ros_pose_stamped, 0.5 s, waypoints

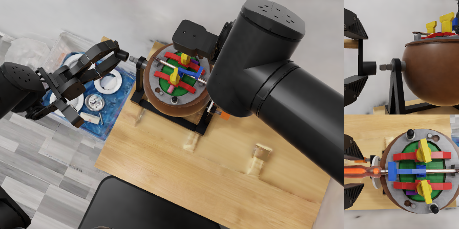R 453 -32 216, -1 -4 -100, 100 -5 0, 43. L 457 271 160, 89 -46 0, 0 1 -100, 67. Camera 211 -4 884, 21 9 -97, 42 -91 0
right_pose: {position: {x: 0.4526, y: -0.0325, z: 0.2162}, orientation: {x: 0.725, y: 0.689, z: -0.014, w: 0.011}}
right_gripper: {position: 0.0434}
left_pose: {position: {x: 0.4568, y: 0.2709, z: 0.1603}, orientation: {x: -0.366, y: 0.606, z: -0.602, w: 0.369}}
left_gripper: {position: 0.0668}

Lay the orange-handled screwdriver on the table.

right_pose: {position: {x: 0.4528, y: -0.0326, z: 0.2158}, orientation: {x: 0.724, y: 0.689, z: -0.015, w: 0.011}}
right_gripper: {position: 0.0000}
left_pose: {position: {x: 0.4568, y: 0.2709, z: 0.1604}, orientation: {x: -0.367, y: 0.607, z: -0.601, w: 0.368}}
left_gripper: {position: 0.0260}
